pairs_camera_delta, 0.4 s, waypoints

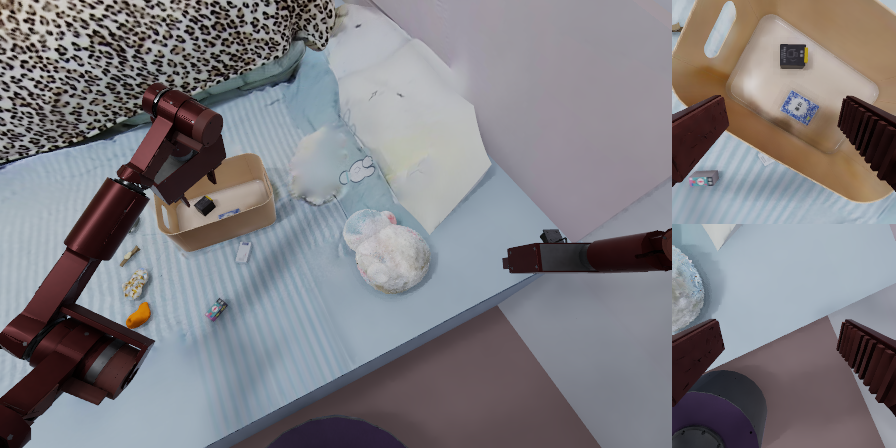R 380 77 629, 1 18 98, 100 0 -1, 76. L -323 -80 753, -19 35 91, 59 -70 40, 74. Base. Head 0 60. Camera 784, 0 -50 -87

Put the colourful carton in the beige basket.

R: position x=+0 y=+0 z=+0 | L: position x=+21 y=+91 z=-37 rotation rx=-3.2 ry=+4.0 rz=-3.2 | base forward=+0 left=+0 turn_left=+0.0 | head pan=-0.1 tilt=-0.1
